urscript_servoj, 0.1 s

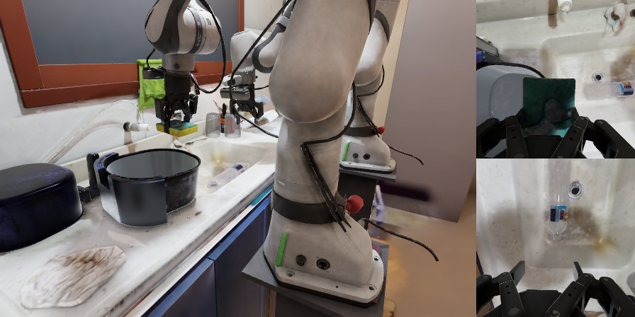R joints -1 -5 18 -151 -12 143 -64, 404 -210 123, 1 -15 -99, 100 0 1, 81. L joints 10 -11 -29 -148 -6 146 -7, 449 158 183, 15 -2 -99, -14 -99 0, 70. Camera -123 747 384, 48 -80 -35, -86 -51 -1
servoj([-0.0213, -0.0947, 0.3131, -2.6339, -0.2034, 2.4978, -1.1215]) # right
rq_move(22) # right
servoj([0.1676, -0.1938, -0.5093, -2.5815, -0.1072, 2.5548, -0.1259]) # left
rq_move(52) # left

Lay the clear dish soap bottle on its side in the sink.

servoj([-0.0394, -0.1904, 0.2537, -2.6933, -0.1448, 2.4652, -1.2635]) # right
rq_move(21) # right
servoj([0.1501, -0.1673, -0.5600, -2.5272, -0.0891, 2.4908, -0.2132]) # left
rq_move(169) # left
